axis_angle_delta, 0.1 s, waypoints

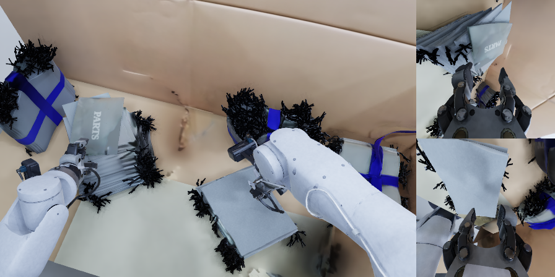R 468 -6 176, 0 0 -100, 74 -68 0, 50. L 437 475 207, 72 20 -67, 64 19 74, 54. Camera 186 71 1028, 41 11 -90, 27 -96 0

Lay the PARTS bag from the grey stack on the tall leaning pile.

right position: 0.0 0.0 0.0; rotation: -0.59 -0.80 0.05 0.2; gripper: 5.0
left position: -2.5 -0.6 2.4; rotation: 0.30 -0.88 -0.36 7.7; gripper: 5.5
